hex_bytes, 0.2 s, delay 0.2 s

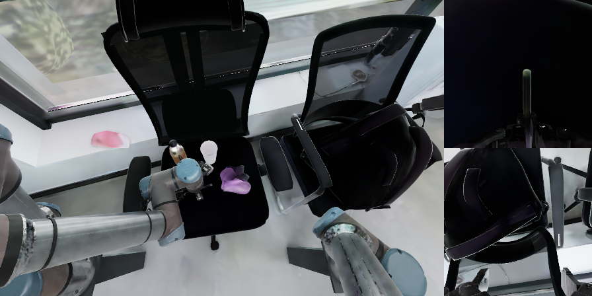R 534 349 301, 1 88 48, -100 2 -2, 88. L -112 831 219, -2 100 6, -35 -7 93, 9. Camera 950, 0 88 47, 100 0 0

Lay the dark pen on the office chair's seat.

8008008008008008000008007FE81F800800800FF2
